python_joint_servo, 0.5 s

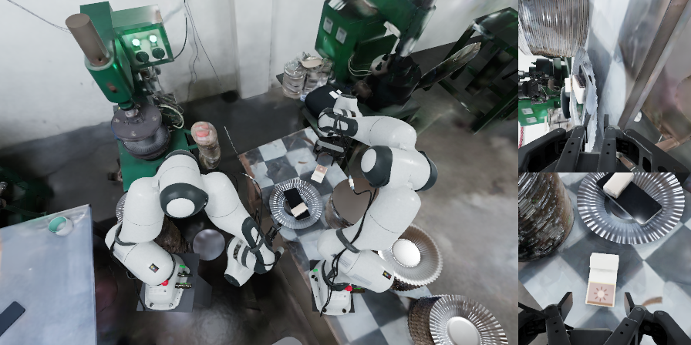R joints -34 31 34 -107 -11 111 -155, 526 -356 83, -38 13 -91, 35 94 -1, 75. L joints -35 32 -44 -149 134 106 -68, 200 -128 32, 73 -52 -44, -36 25 -90, 21. Camera -193 -41 1245, 49 1 -87, 3 -100 1
right.servo_j([-0.596, 0.549, 0.592, -1.866, -0.185, 1.930, -2.702])
right.gripper.move(0.075)
left.servo_j([-0.613, 0.553, -0.773, -2.607, 2.333, 1.844, -1.194])
left.gripper.move(0.021)

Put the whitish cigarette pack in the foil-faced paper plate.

right.servo_j([-0.610, 0.571, 0.584, -1.890, -0.161, 1.983, -2.649])
left.gripper.move(0.022)
